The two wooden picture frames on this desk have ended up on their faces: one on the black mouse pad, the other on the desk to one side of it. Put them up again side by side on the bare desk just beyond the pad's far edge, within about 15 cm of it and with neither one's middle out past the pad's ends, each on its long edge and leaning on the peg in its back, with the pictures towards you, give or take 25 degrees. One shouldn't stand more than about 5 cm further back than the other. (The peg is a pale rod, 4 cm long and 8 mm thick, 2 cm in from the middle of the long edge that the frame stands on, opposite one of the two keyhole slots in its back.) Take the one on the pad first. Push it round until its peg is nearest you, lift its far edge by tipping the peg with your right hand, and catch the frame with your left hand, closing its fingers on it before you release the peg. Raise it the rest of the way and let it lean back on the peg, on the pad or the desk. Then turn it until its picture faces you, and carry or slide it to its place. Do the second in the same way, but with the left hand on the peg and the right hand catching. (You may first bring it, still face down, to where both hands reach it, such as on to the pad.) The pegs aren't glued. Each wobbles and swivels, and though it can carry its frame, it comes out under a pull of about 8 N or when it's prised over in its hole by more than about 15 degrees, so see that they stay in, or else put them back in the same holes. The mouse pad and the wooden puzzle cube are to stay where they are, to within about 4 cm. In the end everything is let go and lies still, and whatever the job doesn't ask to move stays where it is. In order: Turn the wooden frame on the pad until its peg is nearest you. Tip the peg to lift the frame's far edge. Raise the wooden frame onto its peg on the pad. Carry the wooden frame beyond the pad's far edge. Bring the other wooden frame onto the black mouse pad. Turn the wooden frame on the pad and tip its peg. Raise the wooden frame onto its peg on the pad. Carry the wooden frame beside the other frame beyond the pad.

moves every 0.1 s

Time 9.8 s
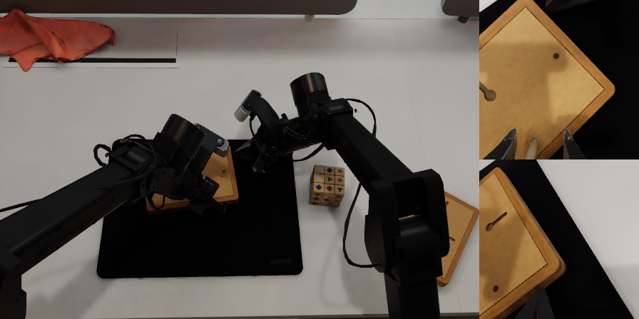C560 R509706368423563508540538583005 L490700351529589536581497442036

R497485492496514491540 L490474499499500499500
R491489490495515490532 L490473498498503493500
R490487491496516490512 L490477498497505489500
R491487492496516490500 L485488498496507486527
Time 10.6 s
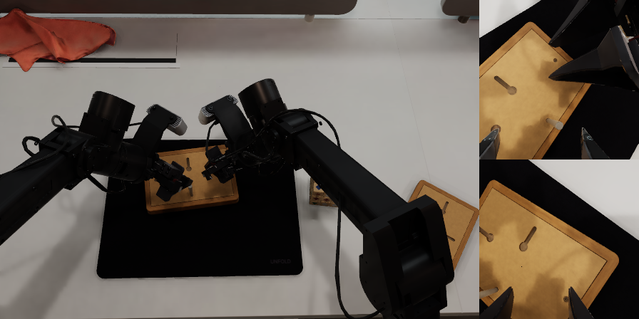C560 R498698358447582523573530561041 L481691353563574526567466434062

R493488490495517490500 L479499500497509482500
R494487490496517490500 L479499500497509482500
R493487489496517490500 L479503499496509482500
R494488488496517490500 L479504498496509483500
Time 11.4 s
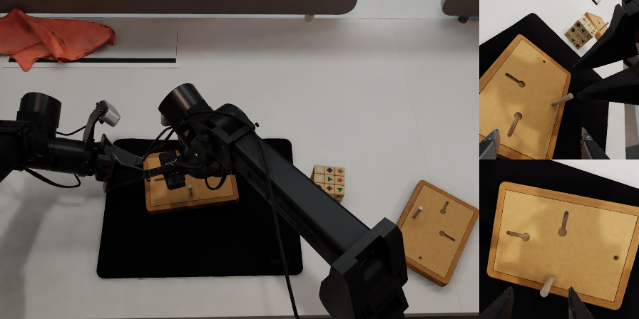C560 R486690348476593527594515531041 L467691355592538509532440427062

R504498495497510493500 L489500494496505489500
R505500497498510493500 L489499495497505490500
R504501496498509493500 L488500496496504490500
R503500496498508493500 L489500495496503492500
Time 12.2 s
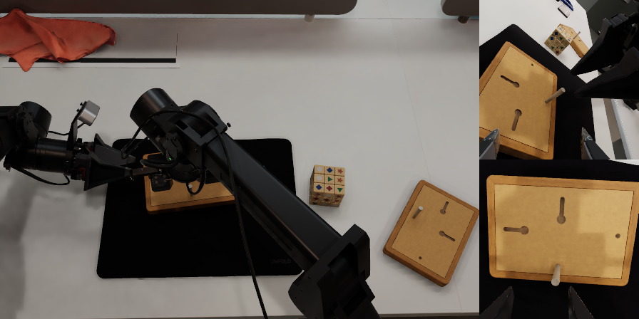C560 R484690346490596526598506516041 L462691357598519500513435425062

R507504500499505495500 L492498493495502494500
R508502501499504496500 L496497494496501497500
R508500502500503497500 L499496496497500499500
R509500502501502497500 L499498496497499499500
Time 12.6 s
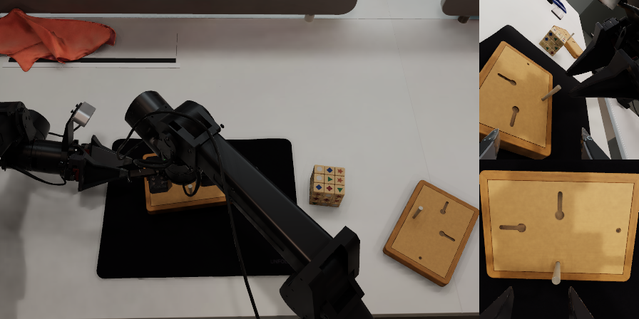C560 R484692345493597524599504514041 L461691356599516498510434425062

R508499503501502498500 L499498496496499499500
R506496504 L498497496496500499500
R505494504 L498496498
R504498502 L499498499
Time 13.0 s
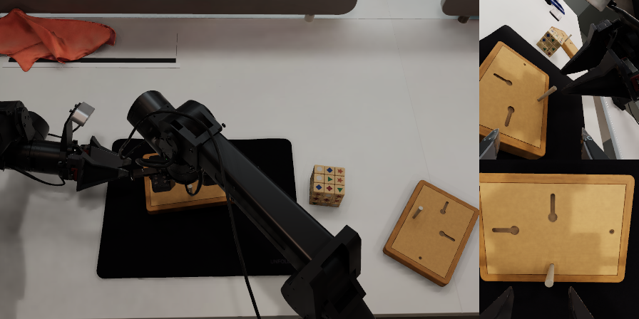C560 R485691346494597526599503513041 L460690355599515498509432427062

R502499500 L499502499
L500503499
hold
hold
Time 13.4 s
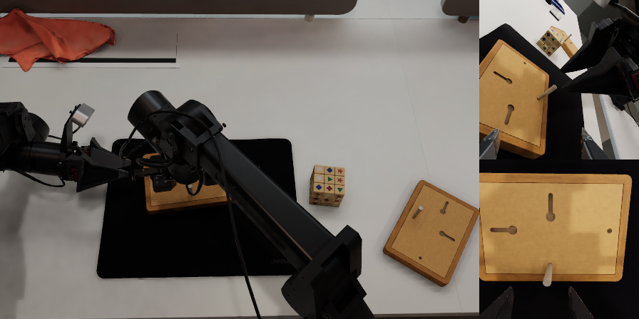C560 R486691346495597525599502512041 L460691355599515498509432428062

hold
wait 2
R501508500
R501515501
R499519503
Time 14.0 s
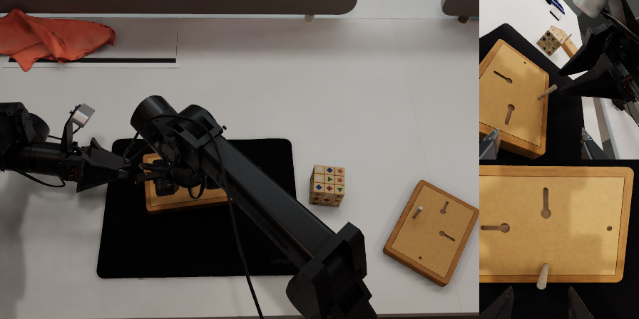C560 R487695345496597524599501512041 L460691355599515498509431428062

R498517504
R498513503
R498509503
R498505502
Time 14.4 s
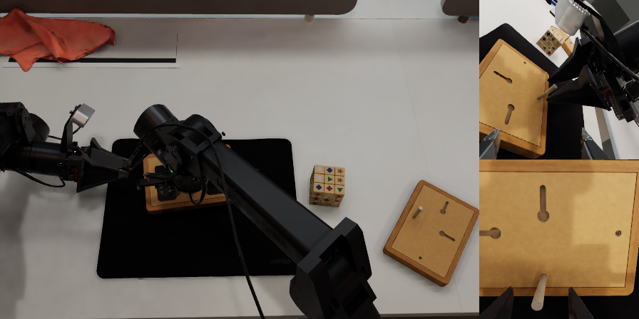C560 R487700346495597525599502512041 L460691355599515498509431428062

R498505502
R498507501
R498508501
R499507501
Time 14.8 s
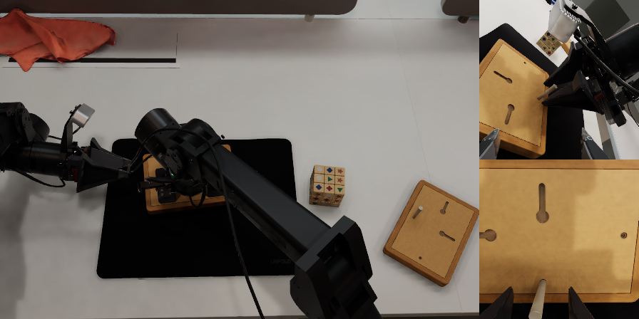C560 R487703346495597525599502512041 L460691355599515498509431428062

R498505501501500500460
R499504501501500500460
R499502501501500500472
R499501500501499500492
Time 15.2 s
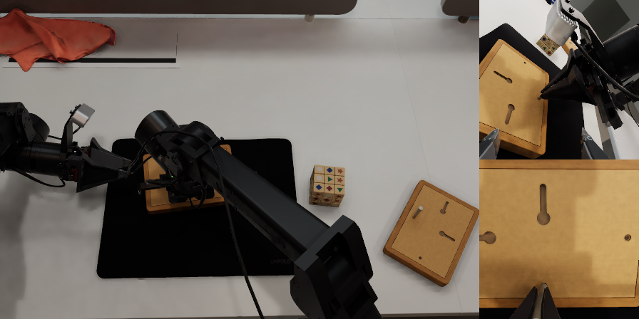C560 R486703346495596526599502512006 L460691355599515498509431428062

R500501500500499500495
R500501500500500500495
R500501500500500500495
hold
L499500499
R500501500502500500495 L498501498501500501500
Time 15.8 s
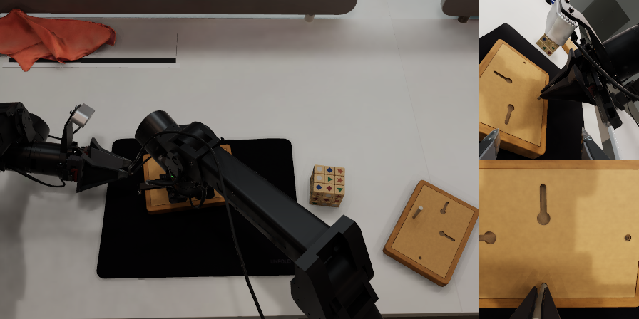C560 R486703346495596526599502512006 L460691355599515498509431428062

R500499500507500501495 L498501499
R501498499511500501495 L498501499
R501497497515500501495
R500496496518501502495
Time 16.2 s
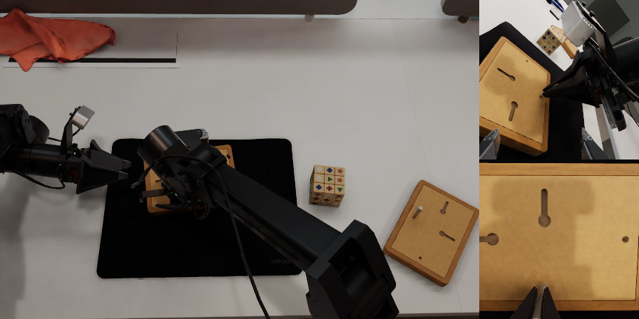C560 R487703345493591540599502513006 L460691354599515498509431428062

R500495496520501502495
R499495495520501503495
R499496495520501503495
R499496494521501503495
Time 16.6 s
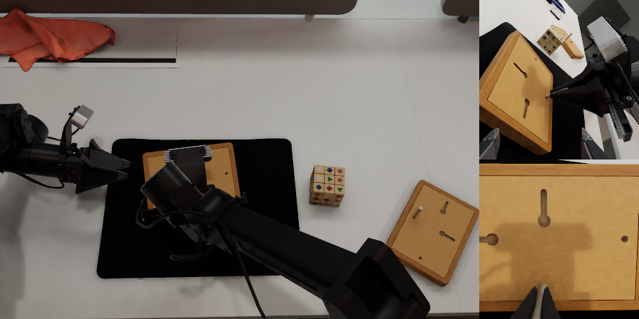C560 R488703342490578561599503513006 L460691354599516498509432427062

R499496493521500503495
R499497493521500503495
R499498492520500503495
R499498492519500503495
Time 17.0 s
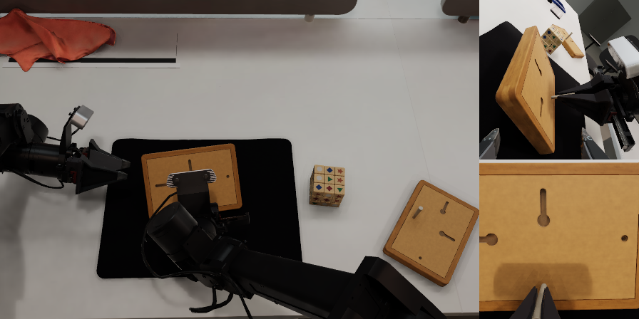C560 R488703339488560579599503513006 L460691354599516498510432427062

R498498495513500502495
R498498496511500502495
R499499495512500502495
R499498494514500502495
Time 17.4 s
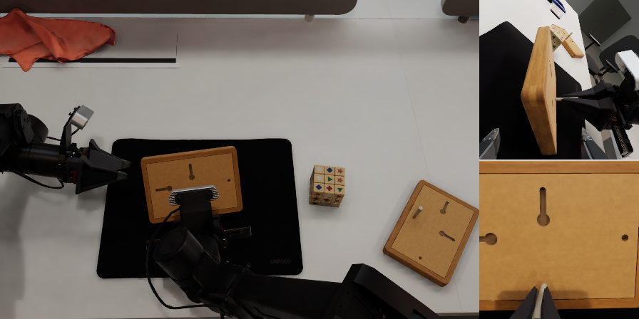C560 R488703337486548587599503514006 L460691354599516498510432427062

R498498495514500502495
R498499495514500502495
R498498497509500502495
R498497499505500502495
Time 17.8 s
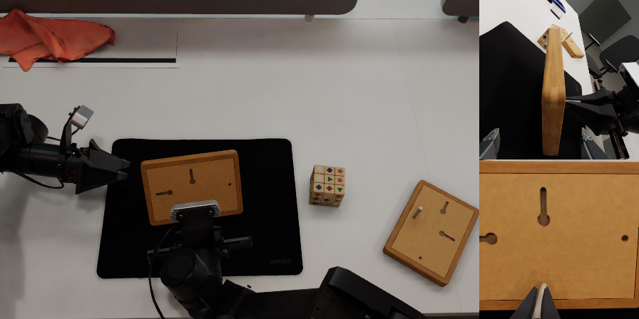C560 R489704336486536592599502514006 L460691354599516498510432427062

R498498500
R498498500
R498498500
R498498500
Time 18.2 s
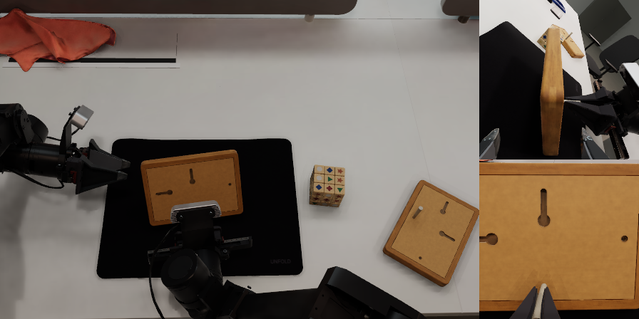C560 R489704336486535592599503514006 L460691354599516498510432427062

R498498500
R498498500
R499498500
hold
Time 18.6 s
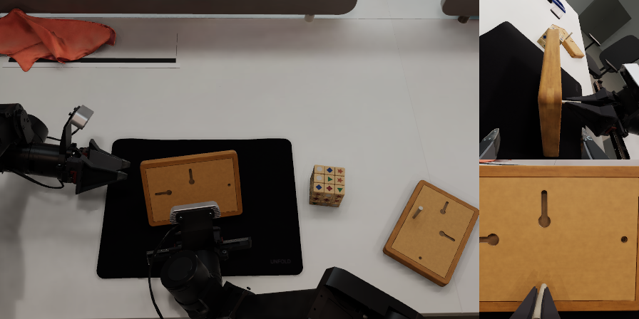C560 R488704336485535593599503515006 L460691354599516498510432427062

hold
hold
L507500499
L513501498501499500500
L521501499
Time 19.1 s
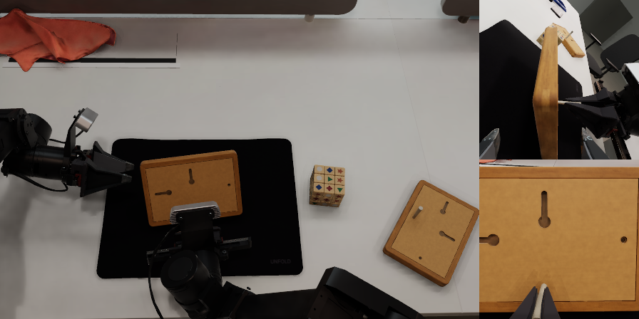C560 R488704336485535593599503515006 L463692353599517498510433427062

L522500501502499499500
L517500502
L514500503
L511499502
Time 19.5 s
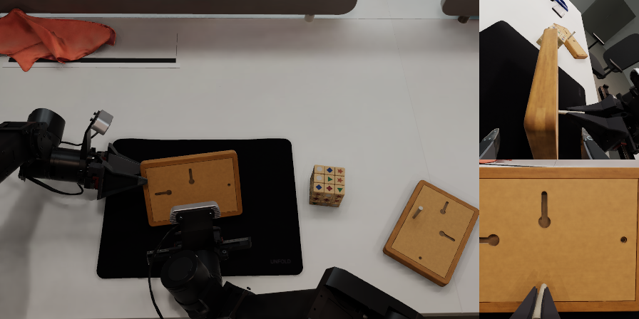C560 R488704336485535593599503515006 L469693353598518499511433426062

L511499502
L510498501
L509499501
L509499501
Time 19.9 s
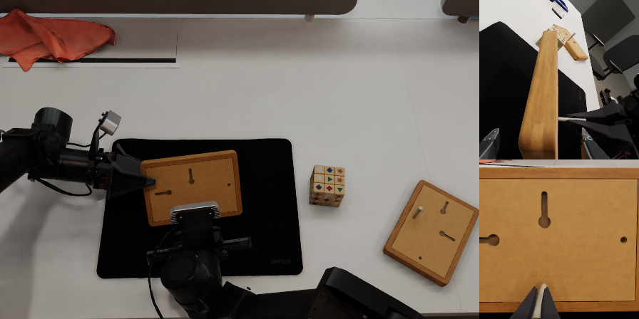C560 R488704336485534593599503515006 L472693353599517499511433427062

L509499501
L507499501
L504498501500500499460
L501498501500500499460
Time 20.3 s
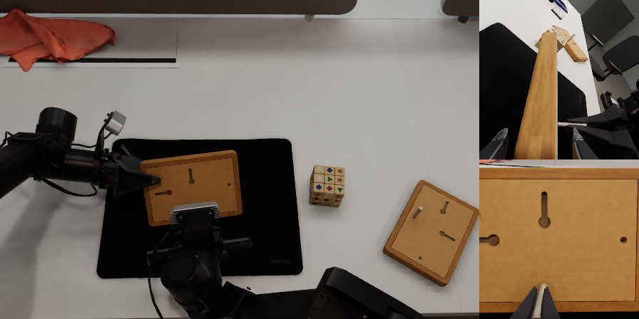C560 R488704336485534593599503515006 L474693353599517499511433427039

L501499501500500499460
L501499501500500499471
L501499501501500499480
L500498501501500499480
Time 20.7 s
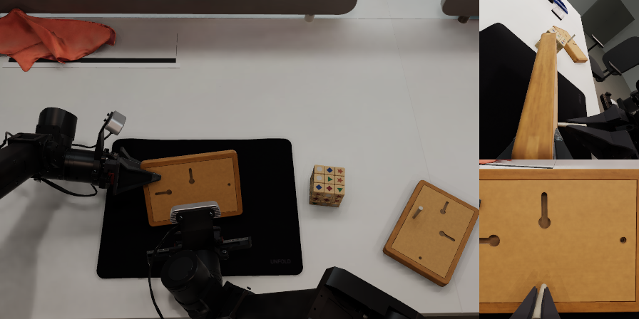C560 R488704336485534593599503514006 L474693353599516500511432427021

L500498501501501499480
hold
hold
hold
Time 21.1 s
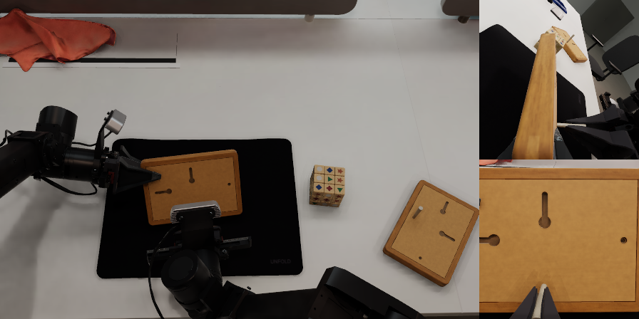C560 R488703336485534593599504514006 L474693353599516499510433426021

hold
hold
hold
hold
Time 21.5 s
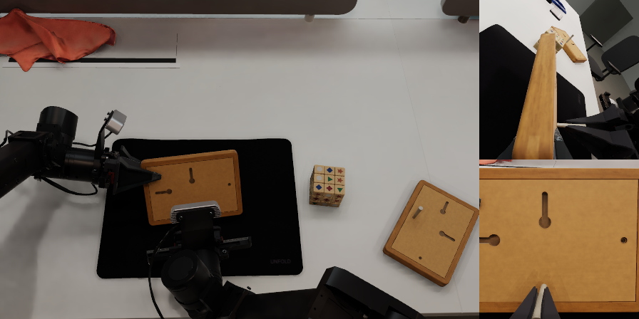C560 R488703336485534593599504514005 L474693353599516499510433426021

hold
R500501499499500500531
R499501500499500500531
R500502500499500499522
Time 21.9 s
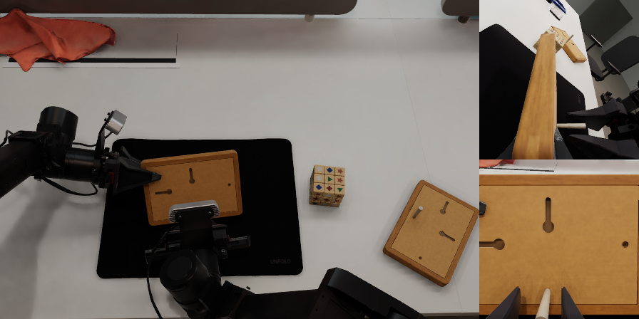C560 R488702336485534593599504515033 L474693353599516499510433427021

R502504500499500499505
R502504500
R501503500
R500502500
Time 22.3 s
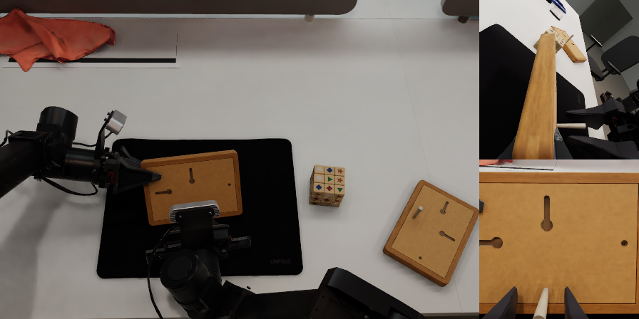C560 R488703336485534593599504515035 L474693353599516499510433427021

R501500496
R501497493
R505486484501500502500 L500499498502500500490
R510475478503500504500 L501498497505500501490
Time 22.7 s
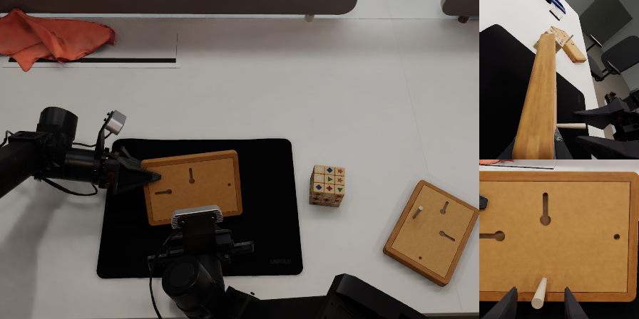C560 R489700332484534593599505515035 L474693353599515499510434426021

R509480484502501504500 L500498497505500501490
R515480492503501505500 L501496495508500502490
R523479496503501507500 L501494492512500502490
R524474497505501508500 L501494491513500502490
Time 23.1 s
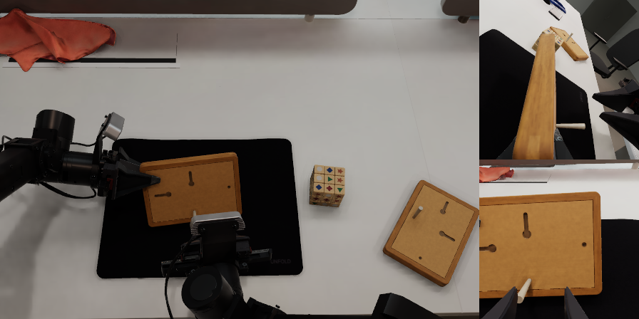C560 R497692328484530594598511514035 L474691351599517501510442419021

R524474500505500509500 L502494491514500502490
R527478500505499509500 L502494490514500502490
R529478501505499509500 L503494490515499503490
R530480501505499508500 L503495490515500502490
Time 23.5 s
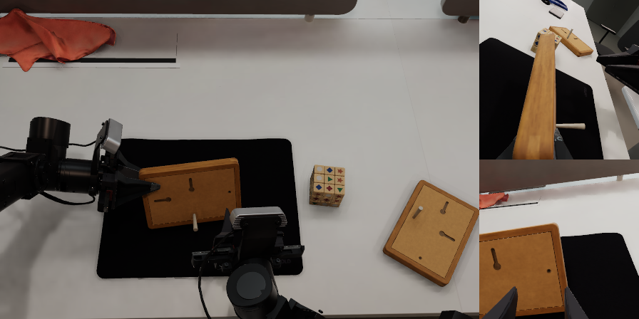C560 R508684329482523596597521513035 L474689347598519504512456411021

R531483501505499508500 L503496490515500502490
R532485502505499508500 L503496490515500502490
R533489502505499509526 L503496489516500502490
R533492501506498509526 L503497489516500502490
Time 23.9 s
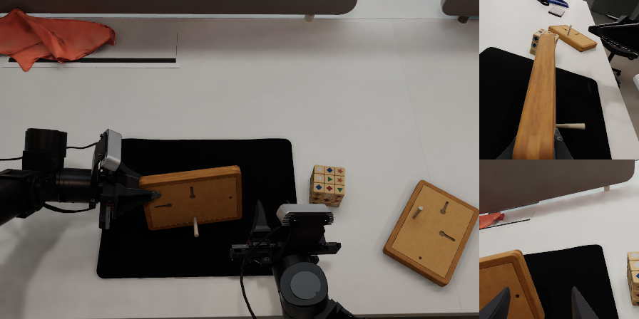C560 R522681330482516597594530513053 L475688343598520507513473405021

R532494501506498508515 L503498489516500502490
R532496501506498509500 L503498488518500502490
R530499501506498509500 L503498487519500502490
R519499501504498506500 L503498491514499502490
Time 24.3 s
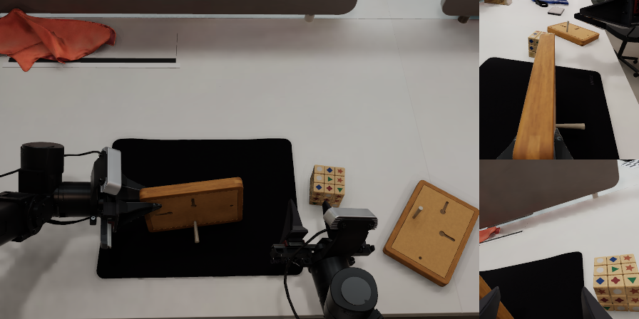C560 R536681331482510598591538513061 L476687338597521511513492401021

R507496500503498504500 L503498490516499502490
R502497500502498503500 L503498487519499502490
R500498500502498502500 L503498485523500503490
R498498500 L503498486522500503490
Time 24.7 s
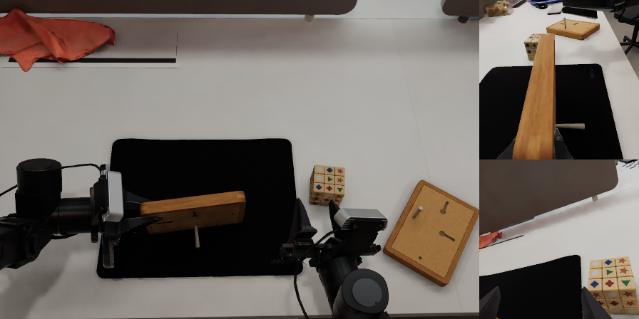C560 R537681331481508598590541515061 L476687332597521515512514402021

R498498500 L502499492516500502490
R498498500 L502500494514499501490
R498498500 L502500494513499501490
R498498500 L502500495513499502490
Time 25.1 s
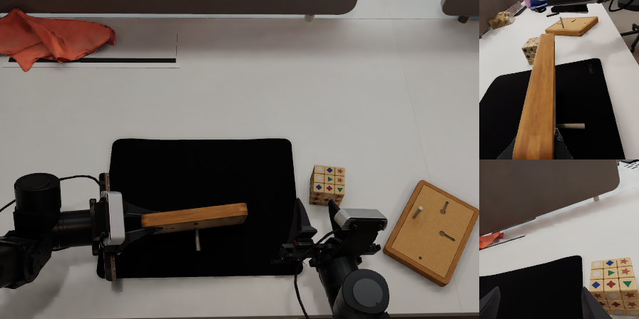C560 R537681331480507598590541515061 L477687328596520518511529405021

R498499500 L501500497511499501490
L501502497510498501490
L501503497510498501490
L501502499507498501490
